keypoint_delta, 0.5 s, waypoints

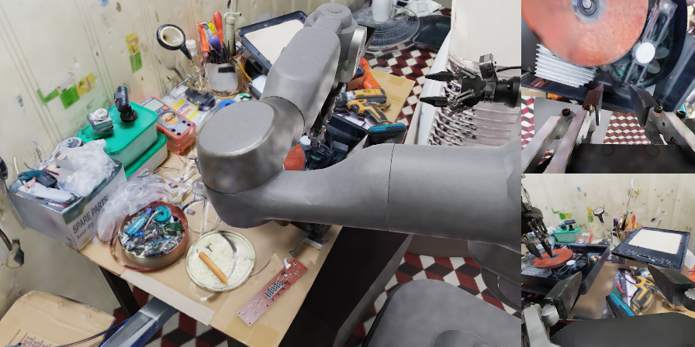R 386 611 819, -90 22 37, 37 -4 93, 88. L 129 671 694, 3 99 14, 36 -14 92, 35. Camera 833, 0 74 67, 100 0 0

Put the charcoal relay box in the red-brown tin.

R500500500500500500500500500 L560516560502496509513500497
